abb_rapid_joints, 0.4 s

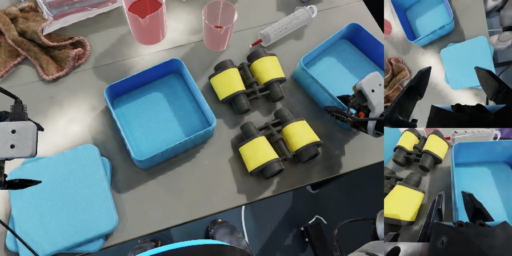R joints -20 -63 2 49 33 7 60, 312 -372 43, 71 33 -62, 41 -91 -2, 31. L joints -105 83 -106 16 -44 -11 -75, 297 205 154, 5 -43 -90, -98 16 -13, 81. Camera 87 -9 667, 36 -8 -93, -23 -97 0
T_ROB_R: MoveAbsJ [-20.1,-63.1,1.6,49.0,33.1,7.5,59.6], vmax, fine, tool0;
T_ROB_R: g_MoveTo 30.6;
T_ROB_L: MoveAbsJ [-105.4,82.6,-105.9,16.0,-43.6,-10.9,-74.7], vmax, fine, tool0;
T_ROB_L: g_MoveTo 81.1;

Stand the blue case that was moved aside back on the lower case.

T_ROB_R: MoveAbsJ [-20.5,-62.2,2.2,50.2,32.4,6.2,59.7], vmax, fine, tool0;
T_ROB_R: g_MoveTo 0.0;
T_ROB_L: g_MoveTo 82.0;
